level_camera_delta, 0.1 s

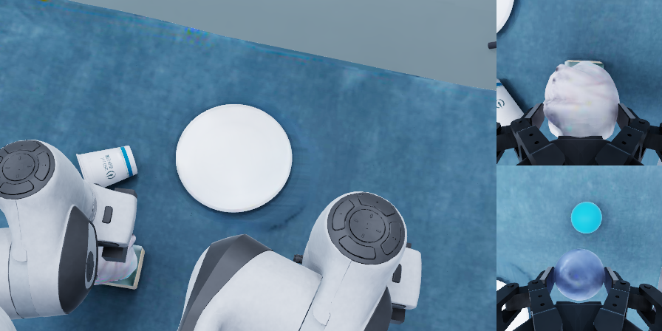R 104 840 141, 0 100 -1, -19 -1 -98, 58. L -229 890 220, 0 100 1, -11 0 -99, 85. Camera 1003, 0 93 37, 100 0 0

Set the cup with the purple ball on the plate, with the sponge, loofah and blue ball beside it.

R500500500500500500460 L498492500499500500501
